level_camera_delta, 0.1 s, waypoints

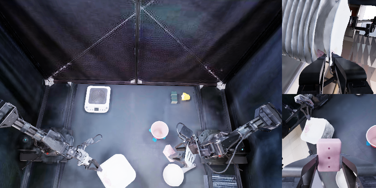R 168 925 150, -71 70 2, 45 44 78, 35. L -170 1091 92, 81 45 -39, 44 -89 -11, 8. Camera 1243, 3 90 43, 100 -3 0

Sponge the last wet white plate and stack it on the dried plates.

R500500501500500500465 L495510501501501502492
